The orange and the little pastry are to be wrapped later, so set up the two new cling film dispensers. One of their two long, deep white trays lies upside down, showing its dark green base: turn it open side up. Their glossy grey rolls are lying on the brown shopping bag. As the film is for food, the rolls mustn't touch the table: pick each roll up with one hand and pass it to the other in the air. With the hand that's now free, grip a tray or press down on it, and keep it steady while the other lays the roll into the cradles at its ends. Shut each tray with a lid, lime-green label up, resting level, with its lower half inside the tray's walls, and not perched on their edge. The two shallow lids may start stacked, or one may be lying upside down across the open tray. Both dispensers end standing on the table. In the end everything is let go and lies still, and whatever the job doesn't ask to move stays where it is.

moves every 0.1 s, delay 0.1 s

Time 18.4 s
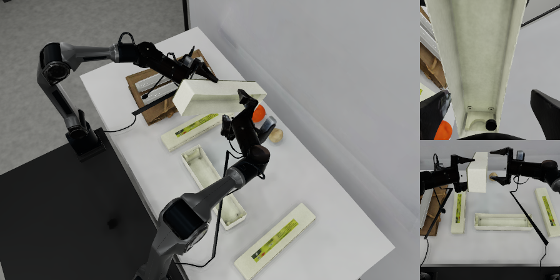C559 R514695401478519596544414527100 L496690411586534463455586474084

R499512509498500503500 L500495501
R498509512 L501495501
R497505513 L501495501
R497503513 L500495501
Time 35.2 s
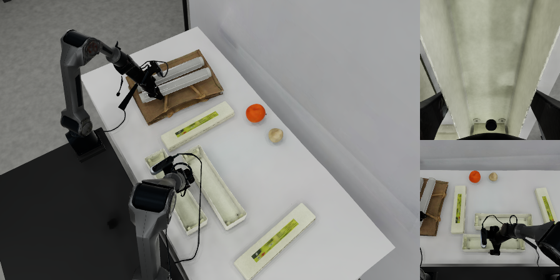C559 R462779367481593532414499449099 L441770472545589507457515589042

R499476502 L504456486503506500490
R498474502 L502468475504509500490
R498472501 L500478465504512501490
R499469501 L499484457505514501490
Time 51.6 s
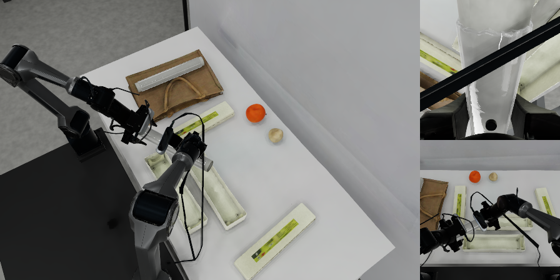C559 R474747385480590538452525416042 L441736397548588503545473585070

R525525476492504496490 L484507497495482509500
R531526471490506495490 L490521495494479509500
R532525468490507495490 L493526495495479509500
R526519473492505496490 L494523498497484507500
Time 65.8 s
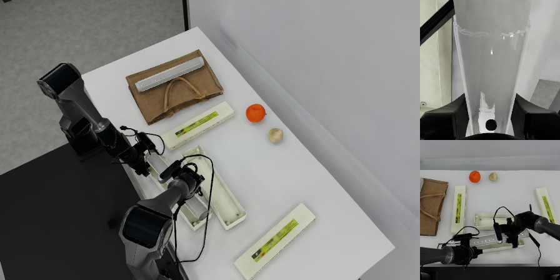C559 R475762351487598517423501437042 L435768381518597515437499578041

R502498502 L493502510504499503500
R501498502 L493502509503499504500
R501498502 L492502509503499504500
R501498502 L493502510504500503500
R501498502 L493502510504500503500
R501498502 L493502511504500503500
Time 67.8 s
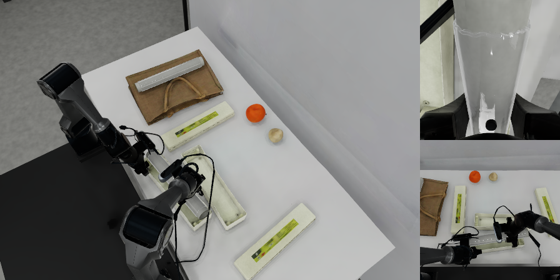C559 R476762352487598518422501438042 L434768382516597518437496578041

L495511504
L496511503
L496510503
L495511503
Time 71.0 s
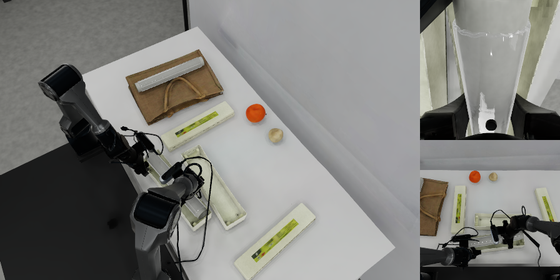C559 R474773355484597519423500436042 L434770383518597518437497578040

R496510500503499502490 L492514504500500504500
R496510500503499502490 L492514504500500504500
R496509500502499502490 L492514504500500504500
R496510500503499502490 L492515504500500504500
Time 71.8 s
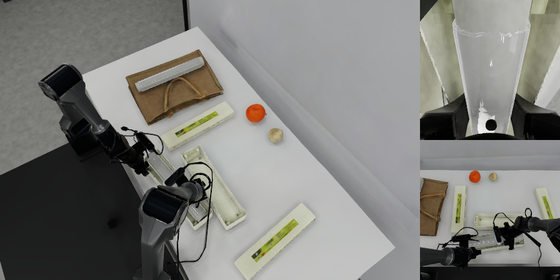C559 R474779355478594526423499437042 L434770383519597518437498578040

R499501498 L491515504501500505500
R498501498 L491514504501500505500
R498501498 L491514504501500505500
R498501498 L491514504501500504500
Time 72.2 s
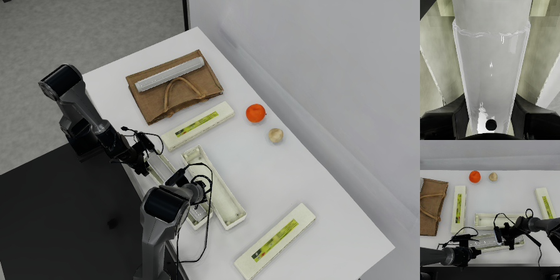C559 R474780355477593528423500437042 L434770383519597518437498578040

R498500498 L491514504501500504500
R497500498 L491514504501500505500
R497500498 L491514504501500505500
R498501498 L491513504501500505500
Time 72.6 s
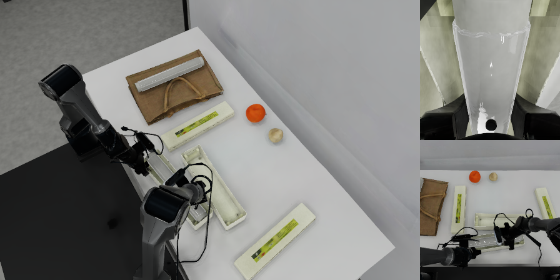C559 R474780355477593528423500437042 L434770383519597518437498578040

R498501498 L491513504501500504500
R497500498 L491513504501500505500
R497500498 L491514504501500505500
R498500498 L491514504501500505500
R497500498 L491514504501500505500
R497500498500499500514 L491514504501500505500
R498501498500499500506 L491513504501500505500
R498500498 L491513504501500504500
R498500498 L491514504501500505500
R498501498 L491514504501500505500
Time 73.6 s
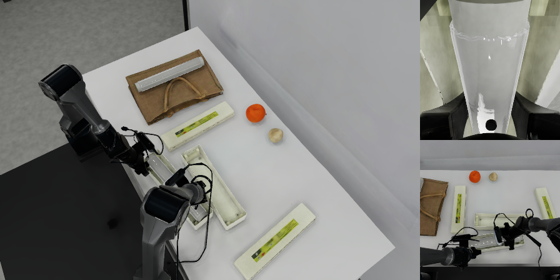C559 R474780355477593528423500436047 L434770383519597518437498577040

R498501498 L491514504501500505500
R497489497 L492513504501500504500
R498477498 L492512504501500503500
R500464497500501501500 L492511504500500503500
R502457496499501501500 L492510504501500503500
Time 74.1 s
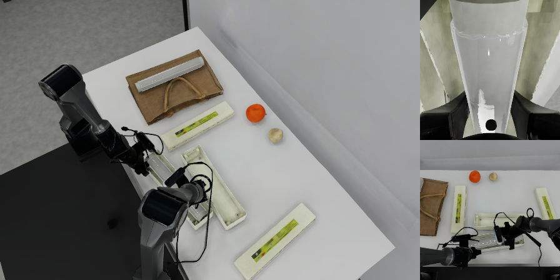C559 R474776355477593528423500437047 L434770383519597518437498577040

R503462496499502500500 L492510504501500503500
R515476492497509500500 L493508503
R526489488496516501500 L494506503500500502500
R536497486496521501500 L495504503
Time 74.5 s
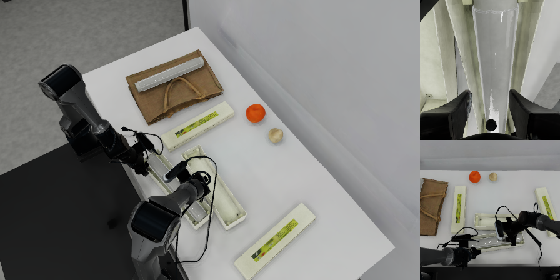C559 R477765355479593530419500442047 L434770383519596518437498577040

R540499486496522501500 L496502502
R542500486496522500500 L496500502
R542501486496521500500 L497498501
R530503488497515500500 L498498501
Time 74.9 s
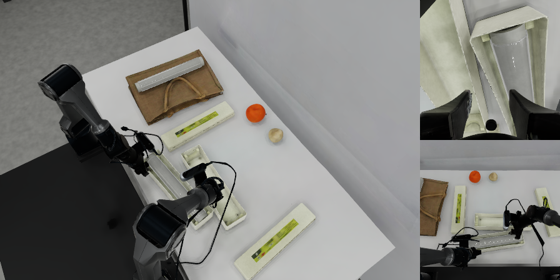C559 R491764352486594531407498464047 L434770382519597517438498578040

R530504488496514501500 L499498501500499500500
R533504487496515501500 L501496501
R531503488496514501500 L502496501
R531503485496515501500 L501496501
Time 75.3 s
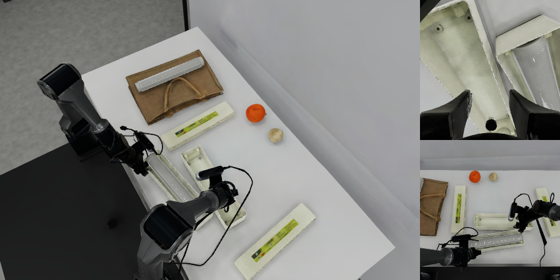C559 R503764349492594532402498482047 L434769382519597517438498578040

R533504483496517501500 L502496500
R526504485497514501500 L502496500
R528504484497515501500 L502496500
R531504482497517501500 L502496500
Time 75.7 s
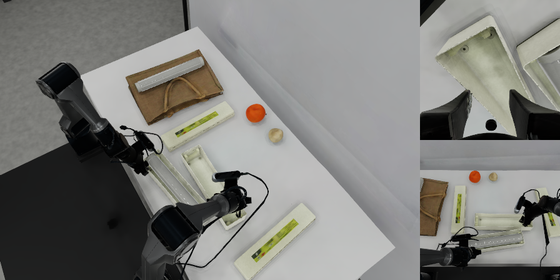C559 R513764345497595531400497500047 L434768382519597517438498578040

R524503485497514501500 L502496500
R526503483497515500500 L502496500
R529504481497517500500 L502496500
R523504484498514500500 L501497500
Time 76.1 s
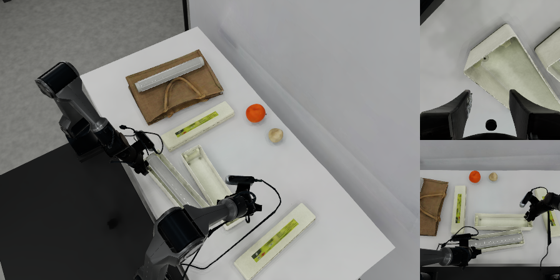C559 R523764341502596530402497517047 L434767382519597517438498578040

R525504481498515500500 L501498500
R529504479498516500500
R525504483498514500500
R528505481498515499500
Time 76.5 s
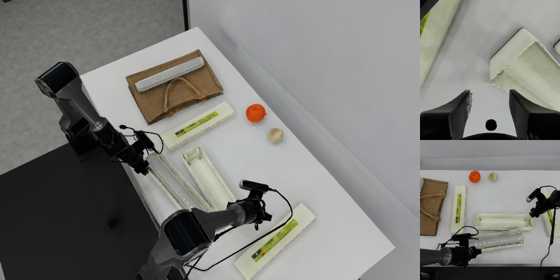C559 R532765335507596528406496535047 L434767382519597518438498578040

R530506478498517499500
R525505482498514499500
R528505480498516499500
R531506479499518498500
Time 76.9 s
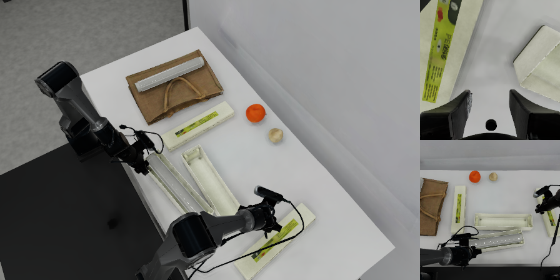C559 R540766329511596525414497551047 L435766382519597517437498578040

R535509476499522498500
R533510477499522498500
R525508483499516499500
R519509487499512499500
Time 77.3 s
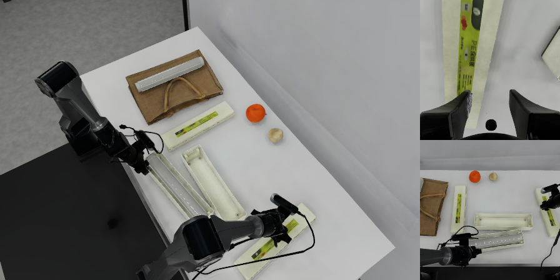C559 R550768323517596521428497569047 L435766382519597517437498578040

R516510489499510499500
R514511490499509498500
R512509491499508498500
R509509494499505498500
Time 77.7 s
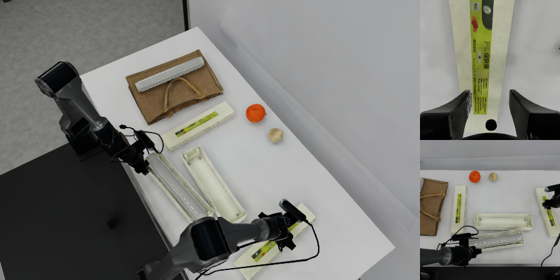C559 R555771320519596519436498577047 L435766382519597517437498578040

R506510496
R504510498
R503511498
R502511498
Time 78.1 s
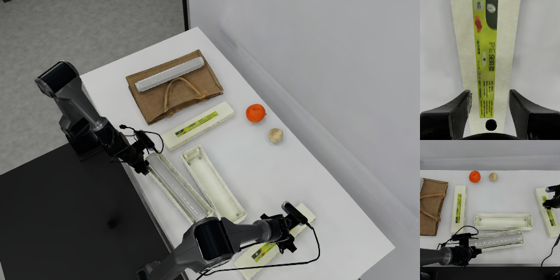C559 R556773319520596518439498579047 L435766382519597517437498578040

R502510498
R501507498
R500505498
R500503498
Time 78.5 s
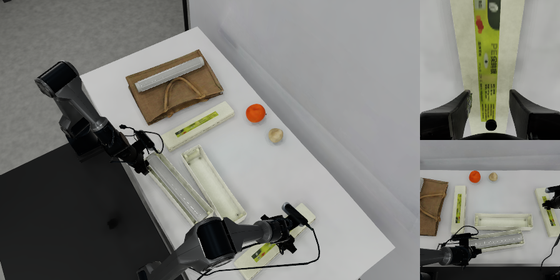C559 R557775319521596518439499579047 L435766382519597517437498578040

R500503498
R499503498
R498503498
R498503498
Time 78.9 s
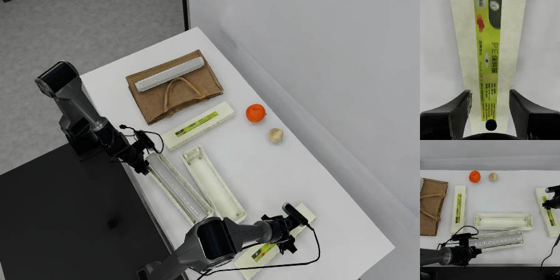C559 R557775319521596518439499579047 L435766382519597517437498578040

R498503499
R499502499
R499502499
R499502499
R499502499
R499502499
R499501499
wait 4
R499500499500500500540
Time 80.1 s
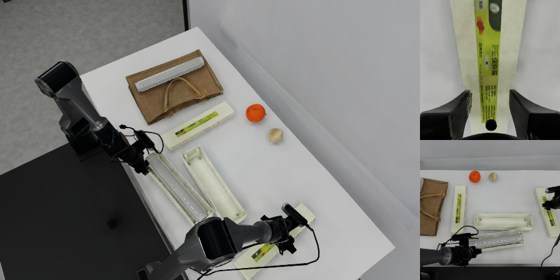C559 R557776318521596517439499579047 L435766382519597517437498578040

R500500500500500500540
R500500500500500500539
R500499500500500500520
R501499500500500500508
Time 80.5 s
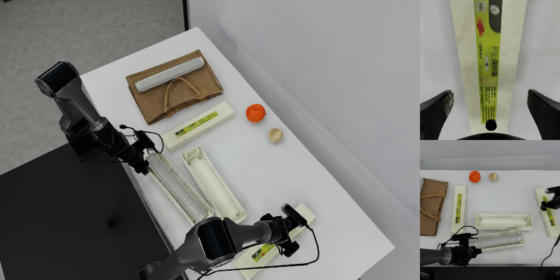C559 R557776318521596517439499579095 L435766382519597517437498578040

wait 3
R500506500
R500512499
R500516499500501500500
R499515499
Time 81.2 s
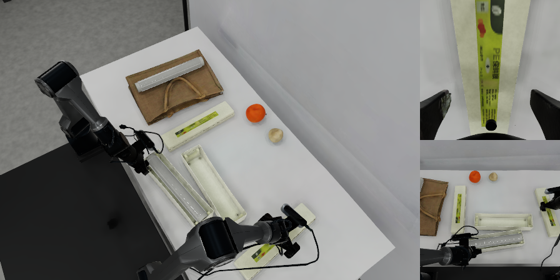C559 R557778318521596517438500579099 L435766382519597517437498578040

R499512500
R500510501
R500509501
R500510501
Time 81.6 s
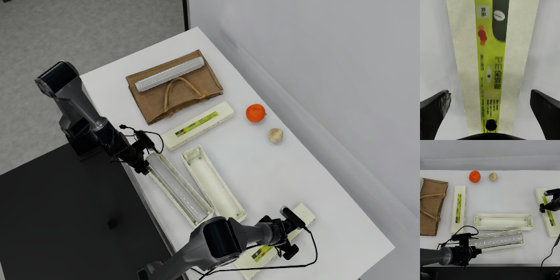C559 R557782317521596516439500579099 L435766382519597517437498578040

R499510501
R499507501
R499504501
hold
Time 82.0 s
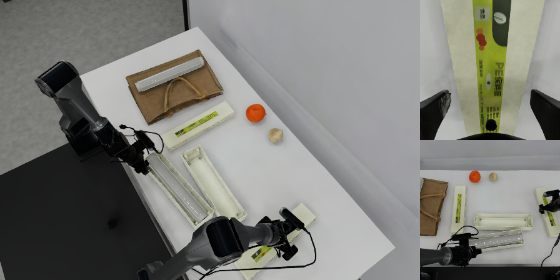C559 R557785317521596516439500579099 L435766382519597517437498578040

hold
hold
hold
hold
hold
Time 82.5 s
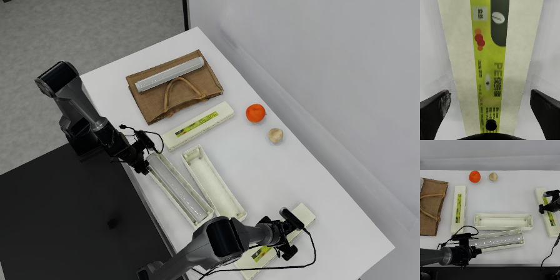C559 R557785318521596517439500579099 L435766382519597517437498578040

hold
hold
R500500500500500500460
R500500500500500500460
R500500500500500500460
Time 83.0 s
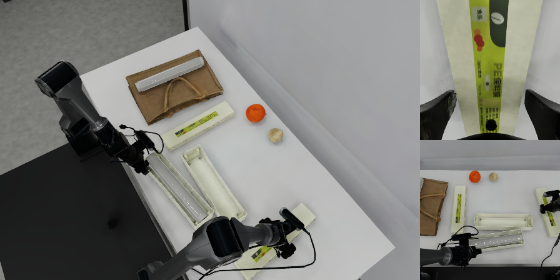C559 R557785318521596517439499580078 L435766382519597517437498578040

R500500500500500500460
R500500500500500500460
R500500500500500500460
R500487500 L500490500
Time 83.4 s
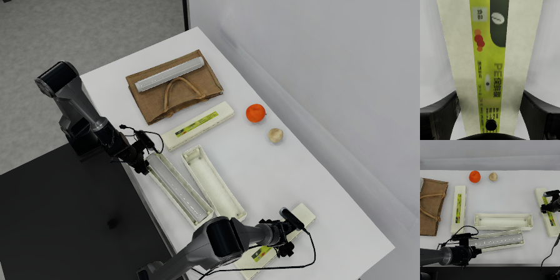C559 R557785318521596517439499580070 L435766382519597517437498578040

R500475500 L500480500
R493465507500496500490 L502476509
R489458516500491499490 L503478518500502502500
R487460519499489499490 L503482522500502502500
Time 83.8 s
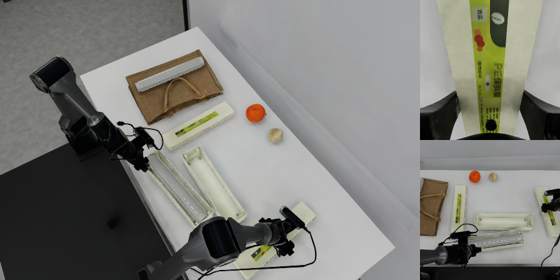C559 R556779318520596517439499579070 L436760383520597517437499578040

R481466525498486500490 L504488529499503502500
R477470527497483500490 L505492535499504501500
R479472527498483499490 L504496536499504501500
R478474527498482498490 L502499538500505500500
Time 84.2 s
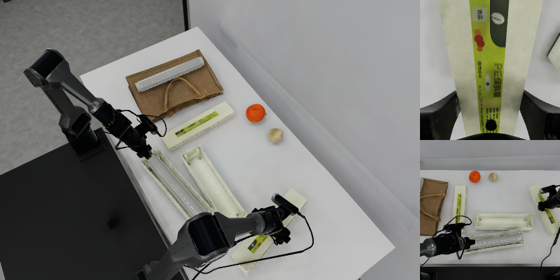C559 R549771326517597519428499569070 L438756394518597516438499578040

R478475527498482498490 L502500539500504500500
R478477526498483498490 L503500537500504499500
R475481526498483498490 L504499537500504499500
R474482527498482498490 L504498539500504498500
